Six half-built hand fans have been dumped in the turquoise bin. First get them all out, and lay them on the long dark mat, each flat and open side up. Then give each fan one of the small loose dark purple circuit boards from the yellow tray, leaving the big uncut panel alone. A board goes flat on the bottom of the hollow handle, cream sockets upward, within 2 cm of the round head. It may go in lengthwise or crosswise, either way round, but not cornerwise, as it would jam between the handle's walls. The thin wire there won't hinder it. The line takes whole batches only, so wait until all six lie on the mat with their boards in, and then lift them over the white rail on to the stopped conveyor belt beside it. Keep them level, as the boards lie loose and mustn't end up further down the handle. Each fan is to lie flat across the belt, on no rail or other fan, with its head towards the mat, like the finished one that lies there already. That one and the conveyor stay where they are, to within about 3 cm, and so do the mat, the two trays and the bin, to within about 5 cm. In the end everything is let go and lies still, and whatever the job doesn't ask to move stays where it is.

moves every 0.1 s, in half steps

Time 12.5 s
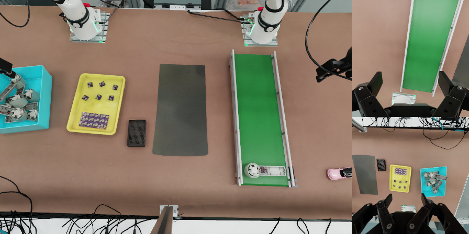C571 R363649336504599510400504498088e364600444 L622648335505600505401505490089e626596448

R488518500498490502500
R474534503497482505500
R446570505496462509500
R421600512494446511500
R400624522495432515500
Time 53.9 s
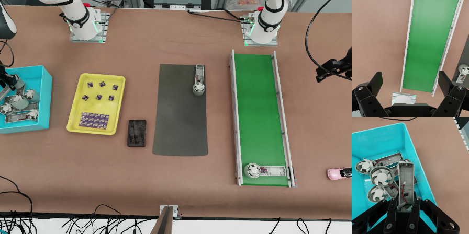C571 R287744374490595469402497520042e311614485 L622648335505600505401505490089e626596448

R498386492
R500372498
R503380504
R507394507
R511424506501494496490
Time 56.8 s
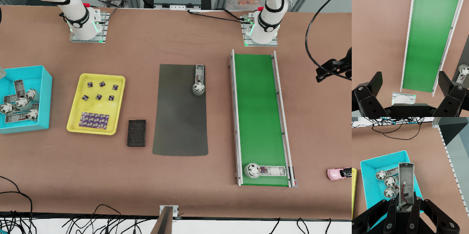C571 R286717372490595469402496519042e320610498 L622648335505600505401505490089e626596448

R507502503
R504502501
hold
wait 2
R522500498502494500490
R544500493502488502490
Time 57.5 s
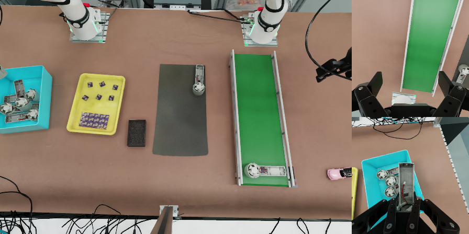C571 R287717372491595469402496517042e320609498 L622648335505600505401505490089e626596448

R587500487503478505490
R623500482504470507490
R651502478504462511490
R665504477505456513490
R669506477503454516490
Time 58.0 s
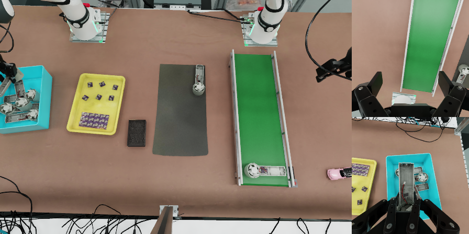C571 R310716368494595470400494499042e322608498 L622648335505600505401505490089e626596448

R668508475504452518490e520476455
R669510468504450518490e520474439
R668512463504448520490
R667516457504446520490
R664522453504446522490
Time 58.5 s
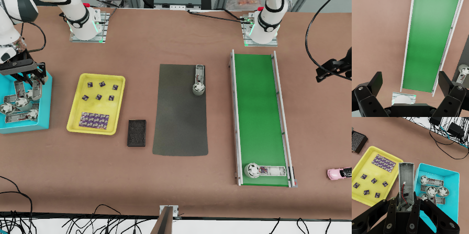C571 R347716364499595470408487464042e324605490 L622648335505600505401505490089e626596448

R665526449502444522490
R666526443502444522490
R665524437500444522490e618448366
R663520429499446525490e645448367
R660520423497446527490
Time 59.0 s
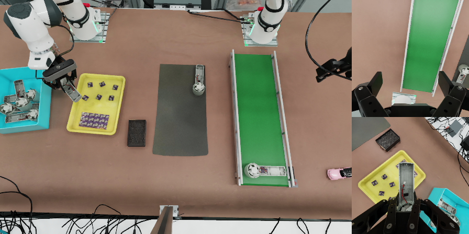C571 R382718360504596472428483433042e333600472 L622648335505600505401505490089e626596448

R662520421495446527490
R663520419495444527490
R661518415491444526490
R648512411489448527490
R603500414483462526490
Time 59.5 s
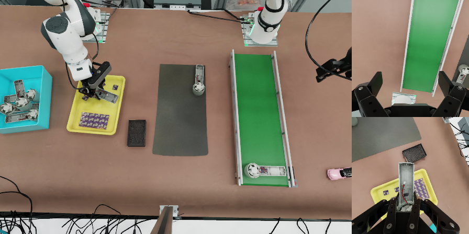C571 R412723356509597478455485412042e358596457 L622648335505600505401505490089e626596448

R604496408479460529490e738524506
R622496408477456529490
R648502411481450526490
R658510413485446525490
R662514415487446525490
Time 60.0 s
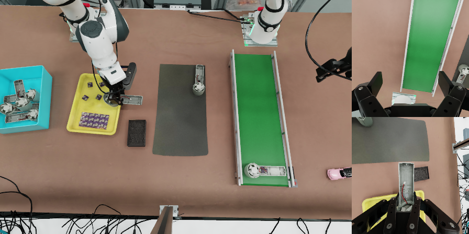C571 R442723347508596474489475404042e392601457 L622648335505600505401505490089e626596448

R666518420489450525490
R671522425490452522490
R676530443491462518490e616590457
R679538456491472516490e610594460
R672552472492484512490
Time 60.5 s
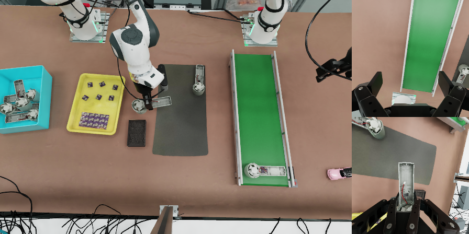C571 R470725343508596474515473405042e409611452 L622648335505600505401505490089e626596448

R664564482492492510490
R625588481492500510490
R591608478491504508490
R551618471491504506490
R526618466491506504490
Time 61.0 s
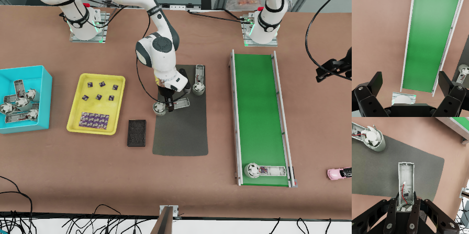C571 R492740345506597475521474406042e422625448 L622648335505600505401505490089e626596448

R515600462490506502490
R511582465490504502490
R514562469490504500490
R517548472490504500490
R518534476490502500490
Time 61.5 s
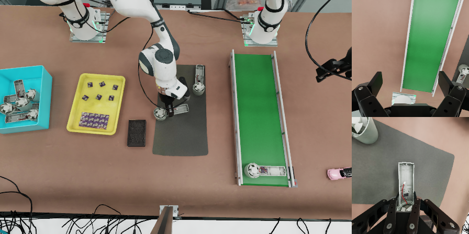C571 R492752344505597475521474406042e426632445 L622648335505600505401505490089e626596448

R518522476490502500490
R516516476490502500490
R514514477490504500490
R514514477492504500490
R512514477492504500490e511524494
R512514477490504500490
R512514477490502502490
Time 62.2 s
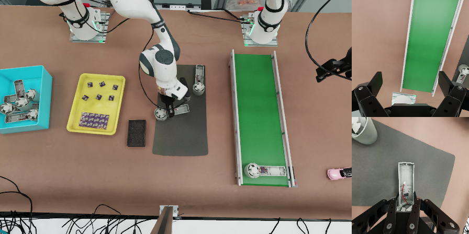C571 R493754344505597475520474406042e427633444 L622648335505600505401505490089e626596448

R510514478490502502490
R510514478490502502490
R510514478490502502490
R510512478490502502490
R509512476490502502490
R508512478490502502490
R506512480491502504490
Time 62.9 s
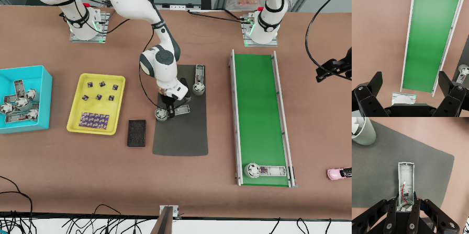C571 R493754343506596474520474406042e427633444 L622648335505600505401505490089e626596448

R504512481491502504490
R504510481493502504490
R504510481493500504490
R504510481493500504490
R503510483493500504490
R503510483493500504490
R503510483493500504490
R503510483493500504490
R503510483493500504490
R503510485493500504490
R502508487493502504490
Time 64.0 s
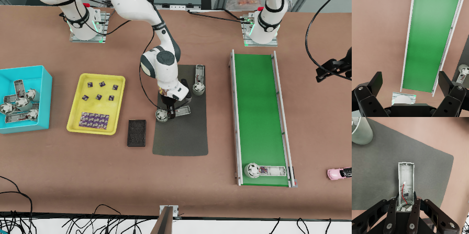C571 R494755342505596472520472406042e428635443 L622648335505600505401505490089e626596448

R500504490495502503490
R498498492
R497494495
R497494495
R495494495
R495494495
R495494495
R495494495
R495494495
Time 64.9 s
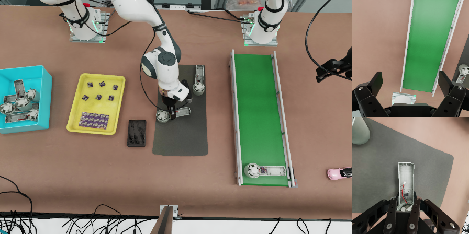C571 R495756341505596472519471406042e428636443 L622648335505600505401505490089e626596448

R495500495
R495504497
R496508501
R498510500
R500508500498500500516
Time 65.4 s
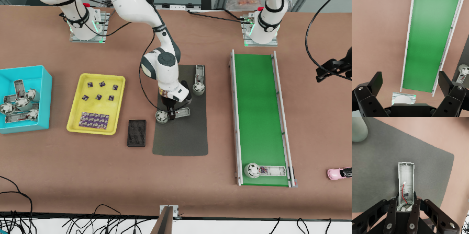C571 R494757341504596471519471406042e428636443 L622648335505600505401505490089e626596448

R502504500498500500516
R502500500498500500516
R502500502498500500509
R500500502
hold
R498480509
R496462513
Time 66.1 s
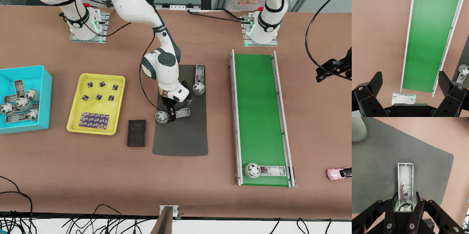C571 R494757341505595471519470407058e429637443 L622648335505600505401505490089e626596448

R496416513
R496376513
R475342519504504501500
R456322525508508500500
R402358540512518498500
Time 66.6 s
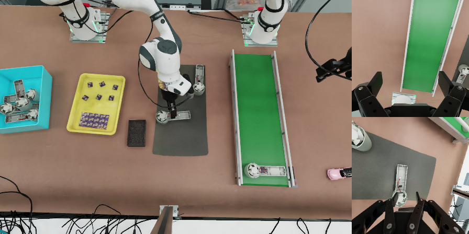C571 R495737337504594467519467407058e425629447 L622648335505600505401505490089e626596448

R354402556514528497500
R314458572516534497500
R298492583518538496500e381390538
R298508591517538495500e374398535
R306508592515538493500
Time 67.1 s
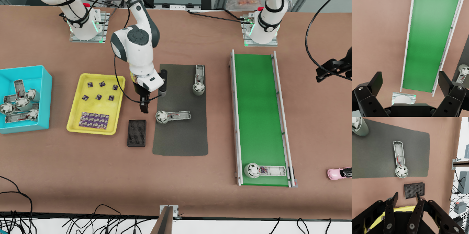C571 R463724340497596471495471404058e409611452 L622648335505600505401505490089e626596448

R310504591515538491500
R316500592514538489500
R321500593514536487500
R327502596514536487500
R332504597514536487500
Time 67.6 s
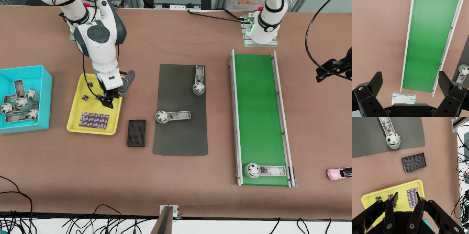C571 R425723346490597476469474408058e389600456 L622648335505600505401505490089e626596448

R338506596513536485500
R342506597513536485508
R346508596513536485508
R345506594513536485508
R347502590511536485500e341496564
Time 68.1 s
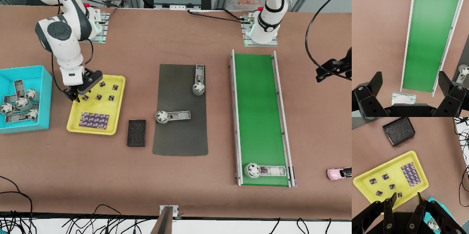C571 R390724354485597482446477419066e363595460 L622648335505600505401505490089e626596448

R348502585509536486500e360502575
R349500583508536488500
R353498580506536491500
R356498578506536491500
R360498575504536491500
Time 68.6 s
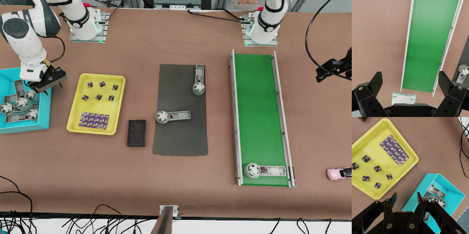C571 R355723362483598488426480436066e346596469 L622648335505600505401505490089e626596448

R360500573505536493500
R357502571503536493500e457510570
R359504569503534493500e471508561
R360516565501530496500
R359528561501524496500
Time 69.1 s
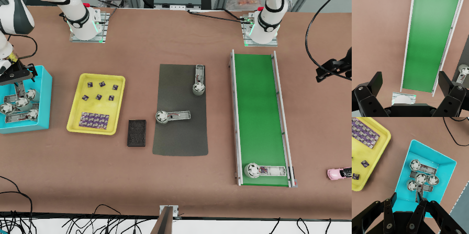C571 R324723371480598493412480457066e341596477 L622648335505600505401505490089e626596448

R367544551501512496500
R372558542
R398572530
R424582519504494501500
R469576506506494501500
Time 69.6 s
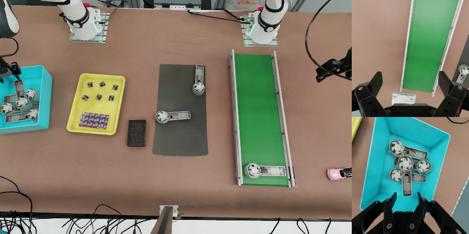C571 R298733379486599492408484465066e342597472 L622648335505600505401505490089e626596448

R493564497507492507500
R500540498509492515500e650502362
R502532510511494514500e611508402
R505534524512494508500
R507526523506496501500
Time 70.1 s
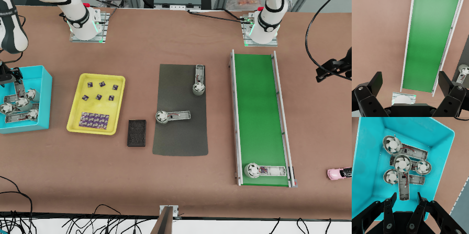C571 R296737377479598495409479463066e361597453 L622648335505600505401505490089e626596448

R512520518501496496500
R517516515498496492500
R521516512498496490500
R523518514500496490500
R523518514500496490500
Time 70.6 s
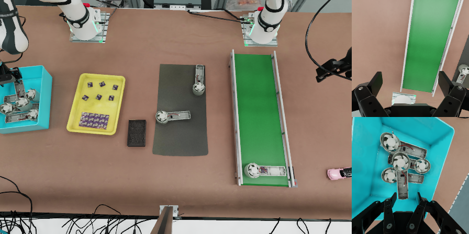C571 R295738377478597496410478464066e362597452 L622648335505600505401505490089e626596448

R523518512500494490500
R525518511500494490500
R527518511500494490500
R526516509500496492500
R526516509498496492500
R526516509498496492500
R526516509498496492500
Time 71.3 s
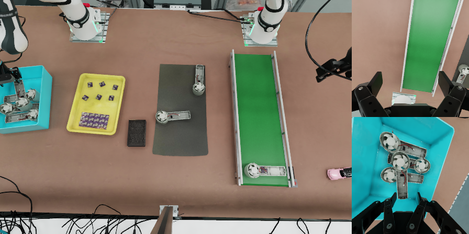C571 R294738378478597496410478463066e362597452 L622648335505600505401505490089e626596448

R529518511500496492500
R529518511500496492500
R527516511500496492500
R526516509500496492500
R526516509500496492500
R526516509500496492500
R526516509500496492500
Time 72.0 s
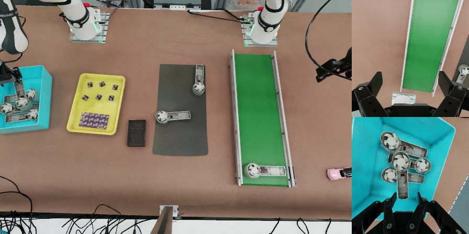C571 R295738378479598496410479463066e362597452 L622648335505600505401505490089e626596448

R524514509500496492500
R522512508498498492500
R517510505499498494500
R517508505499498494500
R517508505499498494500
R517508505499498494500
R517508505499498494500
R517508505499498494500
R515508503499498494500
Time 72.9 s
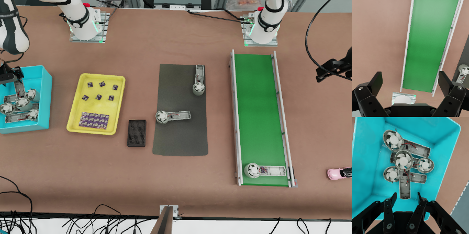C571 R296739379480598496410480462066e362597452 L622648335505600505401505490089e626596448

R514504499
R509502496
R507500496
R505500497
R505500497
R505500497
R505518497497498496500
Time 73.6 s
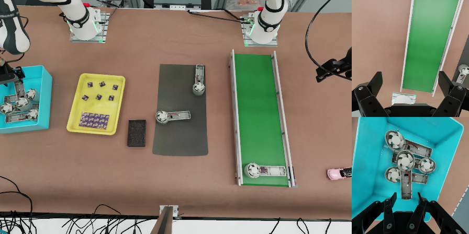C571 R297740379482598496410481462066e362597451 L622648335505600505401505490089e626596448

R505534497495498495500
R496550499
R483560505
R473560509505500507500
R472558512508500509500
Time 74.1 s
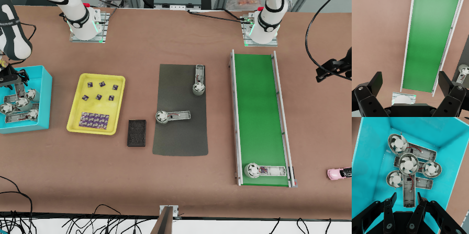C571 R299746378487599491409484462066e361599446 L622648335505600505401505490089e626596448

R473550509508500509500
R476542505507500507500
R478528500507500505500
R479518498505500505500
R481512496505500505460
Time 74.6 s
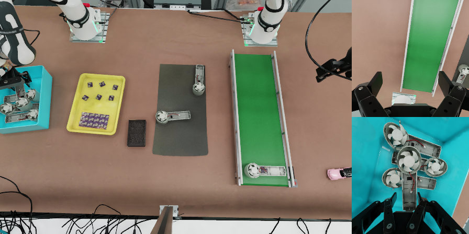C571 R298751379485599492409483461065e362602441 L622648335505600505401505490089e626596448

R483510497505500503460
R483512497505500503460
R485512499505500503460
R485512499505500503460
R485512499505500503460
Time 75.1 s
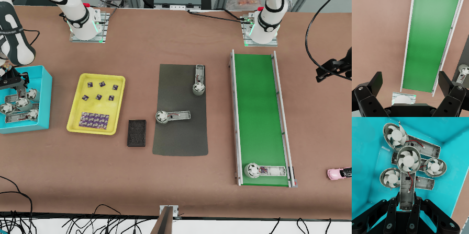C571 R298751378485599492409483461043e362602440 L622648335505600505401505490089e626596448

R485512499505500503460
R485512499505500503490
R485512499505500503490
R486512501505500503490
R486512501505500503490
R488494502505500503490
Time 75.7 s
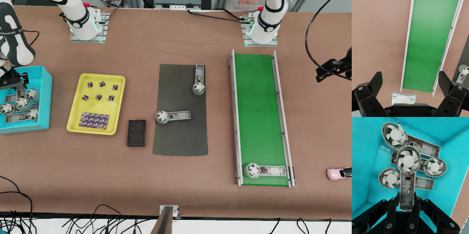C571 R297751378485599492410483461043e362602440 L622648335505600505401505490089e626596448

R490476502
R493448504
R498424502
R509404496
R523416502499504494490
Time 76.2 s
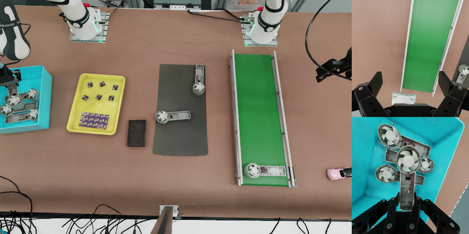C571 R292741377478597495412478459043e362600447 L622648335505600505401505490089e626596448

R538422505497504486490e353468684
R537442511497506484490
R532434506495504483490
R516414499491504487490
R508416498493504493490
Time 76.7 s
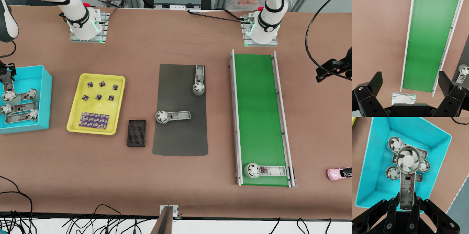C571 R296729378483598495411482459043e345596470 L622648335505600505401505490089e626596448

R504428501495504497490
R505456503
R504476507
R500490508
R498494511503504504490
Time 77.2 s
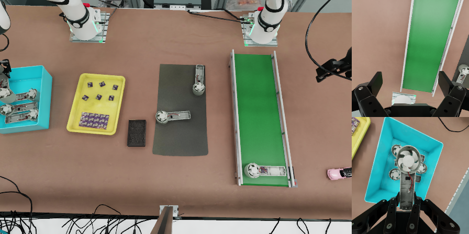C571 R297723377486599493410484459043e341597479 L622648335505600505401505490089e626596448

R498494511503504505490
R496494511501506506490
R496494509501506504490
R496494511501504504490
R496496511
R496496511
R498496511
R498496511
R498496511
R498496511
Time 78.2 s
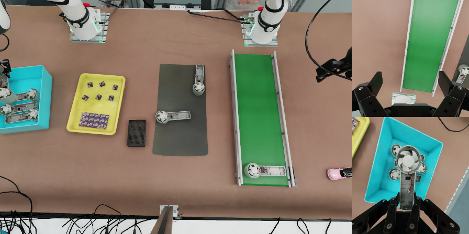C571 R296723377485599493410483459043e341597479 L622648335505600505401505490089e626596448

R498496511
R500496508
R503496505
R505496503
R505498503
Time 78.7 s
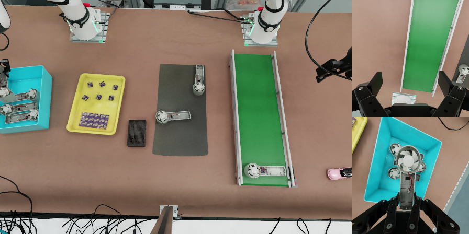C571 R296722378483598494410482460043e340597480 L622648335505600505401505490089e626596448

R505500503
R503500504
R503502504
R505502503
R505502503
R505502503
R525500501500506498490
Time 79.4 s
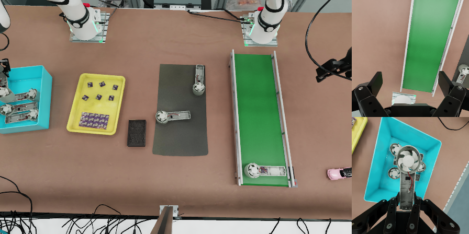C571 R296722378483598494410482461043e340597481 L622648335505600505401505490089e626596448

R547498499500512498490
R593496496497520496490
R627494493497528495490
R659494491495534493490
R676492492495540493490
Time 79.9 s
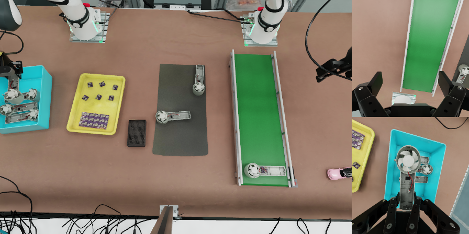C571 R312720376484598495405483474043e341597483 L622648335505600505401505490089e626596448

R682494492494542491490
R687498495496544489490
R689502495497546486490
R692506492497548484490
R696510490499550486490e550486453
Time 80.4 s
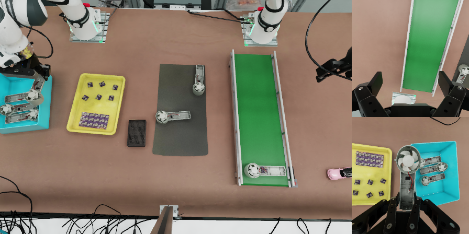C571 R348717373486599493401486505043e345596482 L622648335505600505401505490089e626596448

R695514488499552486490e560486441
R691522486502552489490
R688532479502554491490
R688534471502554491490
R690536460502554491490
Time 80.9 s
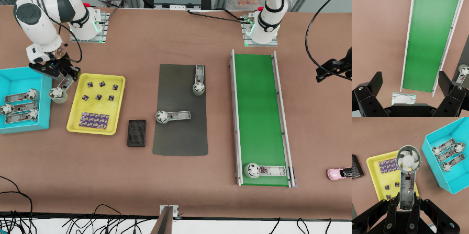C571 R383717373491599494408494538043e354594476 L622648335505600505401505490089e626596448

R691536456502554491490
R693536455503556493490
R693538455503556493490
R695538455503556493490
R697540457503556493490
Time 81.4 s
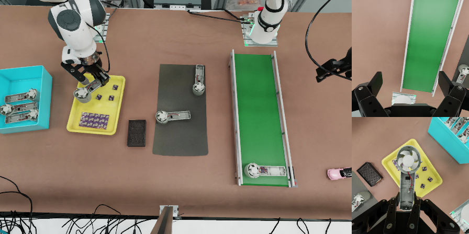C571 R416718369494600495426499567043e369594464 L622648335505600505401505490089e626596448

R697540457505556493490
R700540458505556493490
R698540461505556493490
R699542463507556495490
R699542465507554495490
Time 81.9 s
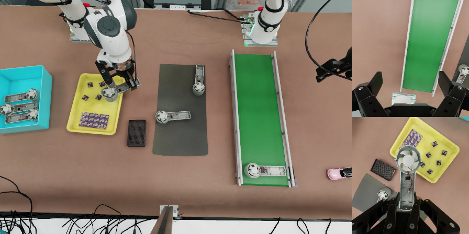C571 R450719365498600495454503589043e386600453 L622648335505600505401505490089e626596448

R702546468507550495490
R702550470507546495490e628590426
R702558480507536496490e627600432
R702564490508528498490
R693580498508518498490
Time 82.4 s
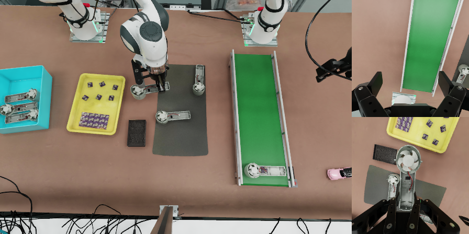C571 R484722363500600496477504597043e404611444 L622648335505600505401505490089e626596448

R686594504506510501490
R646618504506504501490
R609636503
R565644497
R538642495
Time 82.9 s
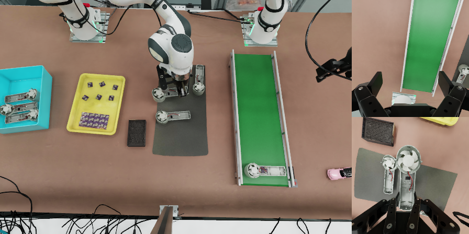C571 R503737364499600498480502598043e418627438 L622648335505600505401505490089e626596448

R526622489
R524606487
R522586487
R522574486
R520560490
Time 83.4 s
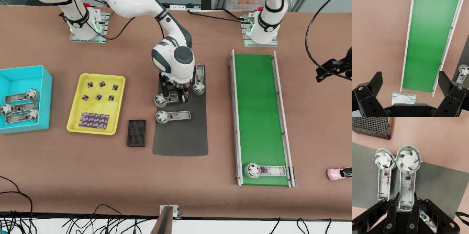C571 R504749362498600498480502598043e422634435 L622648335505600505401505490089e626596448

R519550494
R518544498
R518542500
R516542501
R516542501
R516544501
R516544501
R516544501
R516544501
R516544501
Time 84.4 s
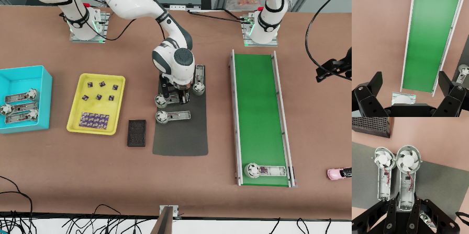C571 R505750362499600498481501598043e422636435 L622648335505600505401505490089e626596448

R512540500
R508532498
R504518497
R502506498
hold
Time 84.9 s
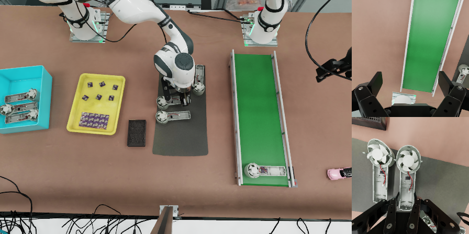C571 R507755362500600499482501598043e424639434 L622648335505600505401505490089e626596448

R498496498
R496498501
R494500501
R494500501
R494500501
R494500501
R494500501
R494500501
